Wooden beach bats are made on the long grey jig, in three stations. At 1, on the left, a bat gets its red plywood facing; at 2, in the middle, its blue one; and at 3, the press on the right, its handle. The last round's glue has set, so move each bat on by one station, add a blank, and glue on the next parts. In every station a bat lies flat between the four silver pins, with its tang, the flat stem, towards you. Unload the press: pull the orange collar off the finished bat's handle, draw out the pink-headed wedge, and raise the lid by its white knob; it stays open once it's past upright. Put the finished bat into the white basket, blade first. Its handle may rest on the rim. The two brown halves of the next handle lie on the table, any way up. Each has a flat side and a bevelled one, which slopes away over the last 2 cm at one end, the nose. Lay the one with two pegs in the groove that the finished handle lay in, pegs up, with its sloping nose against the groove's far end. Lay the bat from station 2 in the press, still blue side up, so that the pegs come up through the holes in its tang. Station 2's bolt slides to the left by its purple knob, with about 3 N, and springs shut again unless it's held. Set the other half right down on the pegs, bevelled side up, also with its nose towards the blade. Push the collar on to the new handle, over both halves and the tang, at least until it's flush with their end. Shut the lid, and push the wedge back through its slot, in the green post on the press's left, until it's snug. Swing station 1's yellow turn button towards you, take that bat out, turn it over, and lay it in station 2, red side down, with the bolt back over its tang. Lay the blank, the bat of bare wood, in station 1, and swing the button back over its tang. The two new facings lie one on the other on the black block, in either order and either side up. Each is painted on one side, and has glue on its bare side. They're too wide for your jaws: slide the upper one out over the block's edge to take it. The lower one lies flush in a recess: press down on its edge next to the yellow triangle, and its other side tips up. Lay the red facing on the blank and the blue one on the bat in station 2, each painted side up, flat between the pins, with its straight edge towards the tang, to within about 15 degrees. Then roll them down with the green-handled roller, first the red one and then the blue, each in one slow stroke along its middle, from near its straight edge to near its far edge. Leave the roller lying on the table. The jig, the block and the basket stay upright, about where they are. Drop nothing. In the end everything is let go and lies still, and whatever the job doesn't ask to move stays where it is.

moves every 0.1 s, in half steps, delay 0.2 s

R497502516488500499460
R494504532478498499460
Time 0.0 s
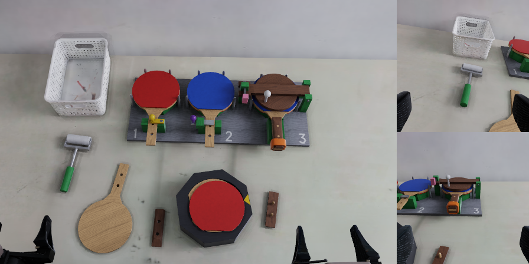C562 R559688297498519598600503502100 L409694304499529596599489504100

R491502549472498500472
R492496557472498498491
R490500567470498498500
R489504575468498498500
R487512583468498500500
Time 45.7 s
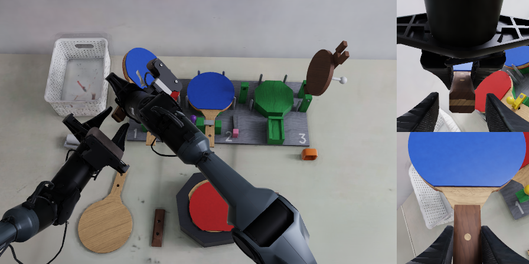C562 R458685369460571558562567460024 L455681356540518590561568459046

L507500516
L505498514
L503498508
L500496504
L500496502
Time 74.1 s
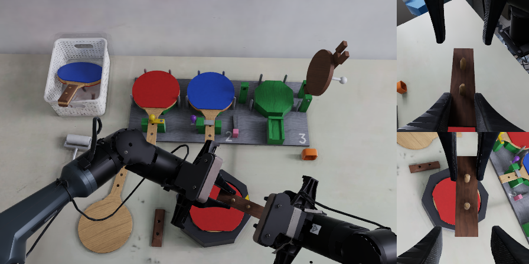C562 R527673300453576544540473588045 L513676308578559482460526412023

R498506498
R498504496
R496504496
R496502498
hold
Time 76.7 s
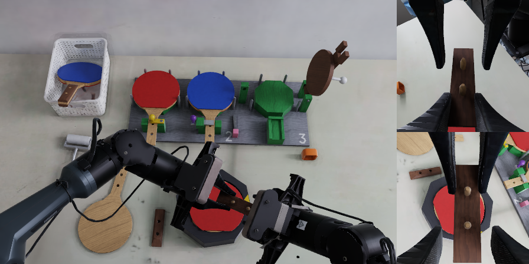C562 R522677303451575544540475588045 L513676307578559481460525412023

R500500500500500500460
R500500500500500500469
R500500500500500500477
R500500500500500500477
R500500500500500500477
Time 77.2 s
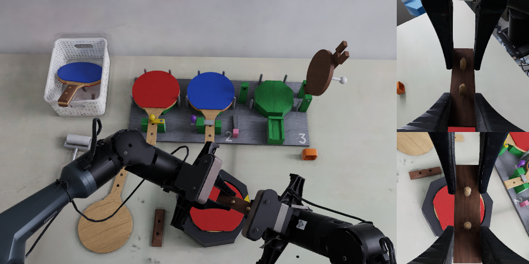C562 R522677303451575543540475588023 L513676307578559481460525412023

hold
hold
hold
hold
L500500500500500500523
L500500500500500500523
L500500500500500500519
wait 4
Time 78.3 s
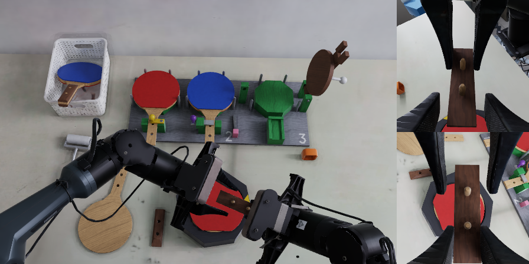C562 R522677303451575543540475588023 L513676307578559481459525412044

L495486508500498498500
L487470515498496496500
L489472511
L493478511
R508512526496514500490 L499486510
R515526551492528501490 L501490510
R525536569490538503490 L493502539496490498500
R531538574492542501490 L486516563492484501500
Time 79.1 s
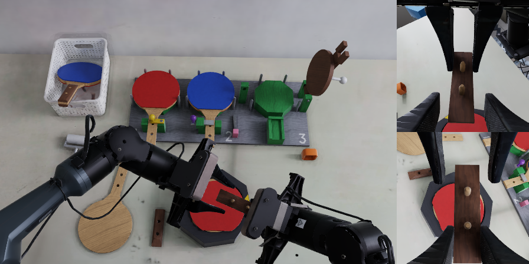C562 R522678305452576544542476587023 L511673307579558480460525412044

R526528556494534500490 L488520561492484503500
R525524550496530500490 L488530567492484503500
R525524548496528500490 L489538571490482505500
R526526552494530502490 L485544579490480505500
R528528556494532502490 L482548585490478505500
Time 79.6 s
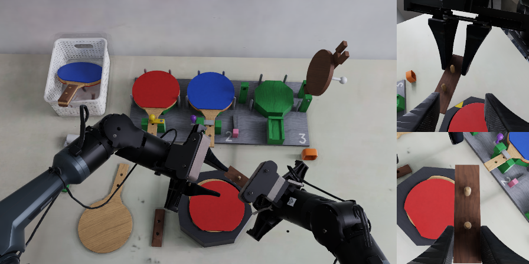C562 R526685316462579548562483577023 L509675317580558485467522408044

R528526558496532502490 L482548587490478503500
R528522558498532502490 L482546587492478503500
R528522560498532502490 L482546587492478503500
R530522560498532502490 L480548588492478503500
R530522560498532502490 L480548586492478503500
